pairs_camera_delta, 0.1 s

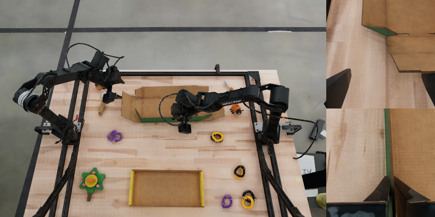R 55 50 1076, -58 35 74, -2 -91 41, 2. L -206 -92 1099, 63 31 71, 2 91 -41, 79. Camera 1047, -1 -41 -91

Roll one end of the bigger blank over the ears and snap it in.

R: position x=+1 y=-2 z=+2 rotation rx=+0.2 ry=+0.5 rz=+0.1 grip=-2 | L: position x=+9 y=-4 z=-8 rotation rx=+0.2 ry=+0.0 rz=+0.0 grip=+1
